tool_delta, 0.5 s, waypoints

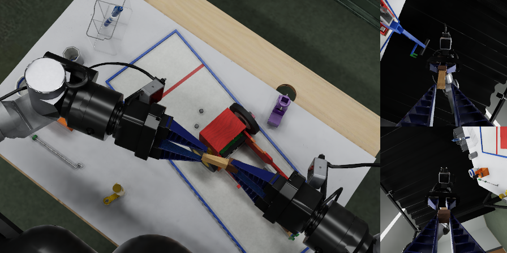R 78 912 155, -77 8 63, -18 92 -33, 20. L 17 904 180, 94 10 -32, 23 -89 40, 29. Camera 1197, 0 97 24, 100 0 0

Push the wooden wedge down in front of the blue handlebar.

R472532481501537448480 L511416429546520473510
